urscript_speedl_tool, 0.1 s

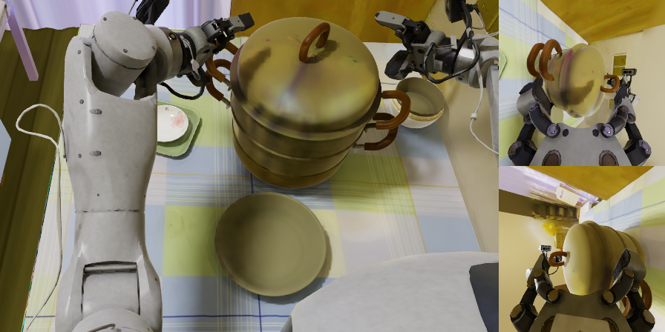R 291 570 658, -73 34 60, 47 88 7, 121. L 18 562 607, 61 45 65, 54 -84 8, 118. Camera 852, 8 83 55, 100 -10 0

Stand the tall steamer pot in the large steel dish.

speedl(in_tool([0.000, 0.000, 0.000, 0.00, 0.00, 0.00]), a=5) # right
rq_move(0) # right
speedl(in_tool([0.027, 0.025, 0.020, -0.09, 0.09, -0.04]), a=5) # left
rq_move(0) # left
